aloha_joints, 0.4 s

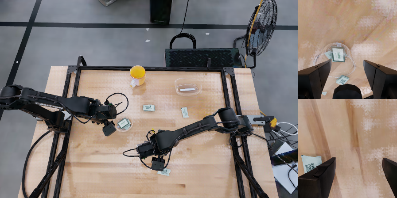R joints 18 127 99 -60 -1 27, -128 -50 45, -1 3 -100, 98 -18 -2, 56. L joints -1 75 47 -47 -10 -33, 18 202 96, 16 -26 -95, 84 55 -1, 56. Camera -291 -1 1050, 41 1 -91, 2 -100 0
[-0.014, 1.315, 0.818, -0.816, -0.170, -0.583, 0.70, 0.314, 2.217, 1.724, -1.043, -0.012, 0.477, 0.70]

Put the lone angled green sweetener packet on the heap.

[-0.014, 1.315, 0.817, -0.816, -0.170, -0.583, 0.71, 0.489, 2.300, 1.841, -1.105, -0.020, 0.691, 0.70]
